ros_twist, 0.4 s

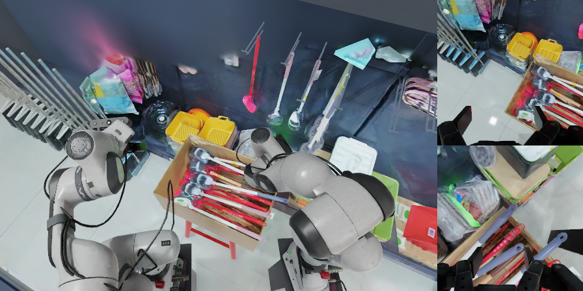R 374 -208 875, 9 -28 -96, -95 -32 1, 62. L 350 364 1145, 48 -1 -88, 3 -100 3, 88. Camera -154 39 1988, 51 0 -86, -5 -100 -2

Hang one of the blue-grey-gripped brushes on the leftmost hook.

right_twist: {linear: {x: -0.067, y: 0.061, z: -0.071}, angular: {x: 0.05, y: -0.05, z: -0.50}}
right_gripper: {position: 0.051}
left_twist: {linear: {x: 0.000, y: 0.000, z: 0.000}, angular: {x: 0.00, y: 0.00, z: 0.00}}
left_gripper: {position: 0.088}
